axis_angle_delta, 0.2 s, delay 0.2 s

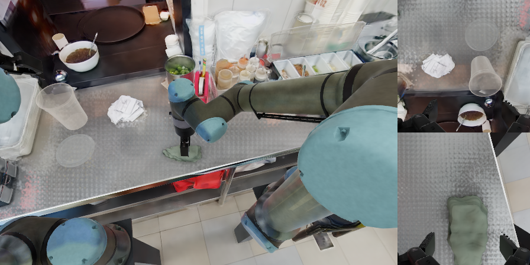R 290 -21 71, 0 0 -100, -96 28 0, 87. L 376 367 431, 49 -1 -87, 2 100 -1, 88. Camera -123 32 808, 52 -13 -84, -24 -97 0

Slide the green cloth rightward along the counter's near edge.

right position: -0.1 0.2 -1.2; rotation: 0.01 0.78 0.63 0.2; gripper: 8.8
